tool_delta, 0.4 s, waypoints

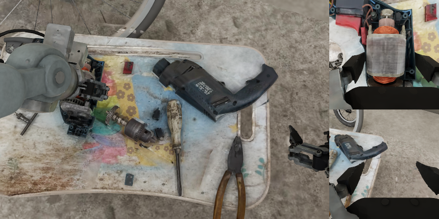R 273 812 295, -13 60 79, 99 1 16, 92. L -176 942 419, 7 95 32, 98 0 -21, 80. Camera 960, 0 93 37, 100 0 0

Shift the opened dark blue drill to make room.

L505504505499502500459
